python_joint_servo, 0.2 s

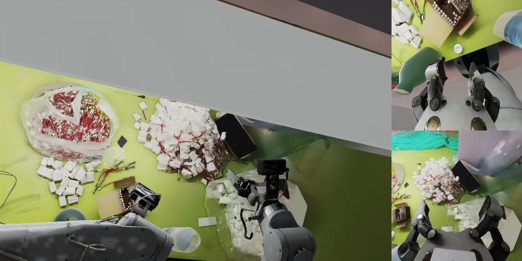R joints -89 -78 93 -126 -76 -2 64, 458 -249 193, 80 11 -59, 14 -99 0, 121. L joints 24 -58 -6 -118 31 57 -88, 266 66 122, 4 -2 -100, -44 -90 0, 53. Camera 267 239 1067, 28 -34 -90, 5 -93 37
right.servo_j([-1.549, -1.366, 1.617, -2.196, -1.327, -0.040, 1.121])
right.gripper.move(0.121)
left.servo_j([0.420, -1.017, -0.098, -2.063, 0.535, 0.998, -1.527])
left.gripper.move(0.053)

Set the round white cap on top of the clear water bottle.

left.servo_j([0.507, -1.051, -0.069, -2.020, 0.577, 0.998, -1.510])
left.gripper.move(0.050)
